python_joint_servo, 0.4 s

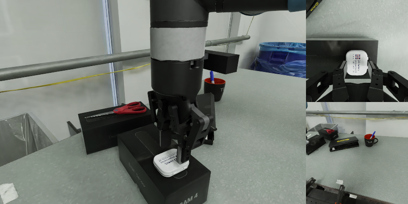R joints -159 -66 104 -127 -90 128, 493 335 122, -1 0 -100, -96 29 1, 42. Camera 345 553 322, 61 -68 -41, -75 -67 -1
arm.servo_j([-2.770, -1.148, 1.810, -2.225, -1.573, 2.233])
arm.gripper.move(0.042)

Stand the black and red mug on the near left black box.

arm.servo_j([-2.772, -1.163, 1.802, -2.210, -1.570, 2.231])
arm.gripper.move(0.030)
